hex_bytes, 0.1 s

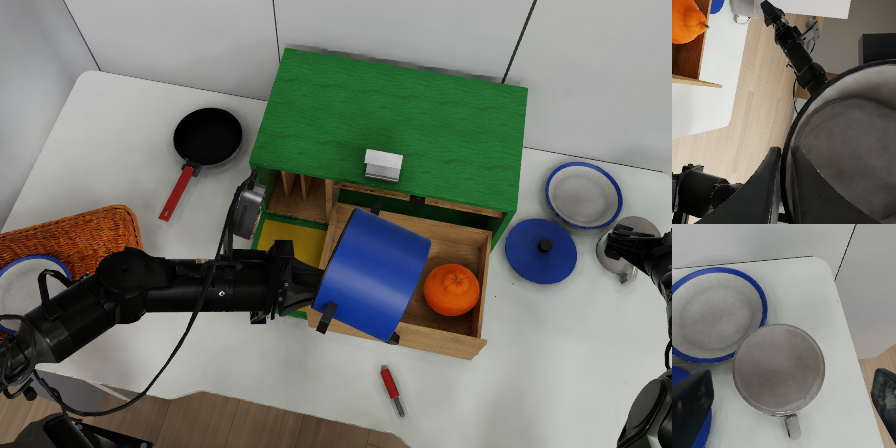R 503 865 375, 28 70 65, 93 -4 -36, 99. L -7 655 229, 95 29 10, 27 -95 16, 5. Camera 990, 0 91 42, 100 0 0

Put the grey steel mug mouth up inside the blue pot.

8008008008058087FF006800800800800800800FFF
